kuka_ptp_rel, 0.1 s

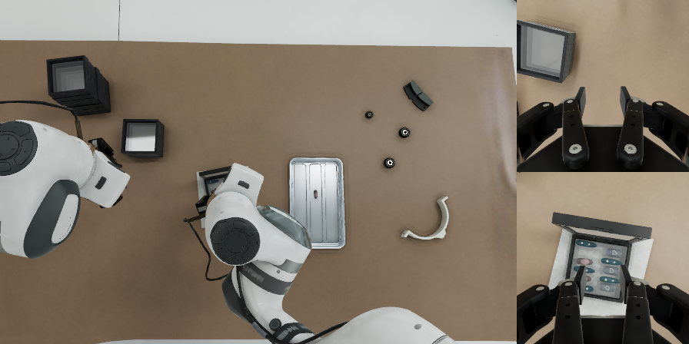R joints 32 20 11 -111 -23 148 41, 505 66 84, 31 12 -94, 36 -93 0, 38. L joints -5 -3 -11 -125 1 126 63, 526 297 151, 3 1 -100, -97 -23 -3, 44. Camera 427 7 886, 15 -3 -99, 0 -100 3

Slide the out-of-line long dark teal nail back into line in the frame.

R: PTP_REL {A1 3.33, A2 0.24, A3 -3.05, A4 -0.32, A5 -6.35, A6 1.24, A7 8.43}
R: GRIP(37.2)
L: GRIP(44.0)
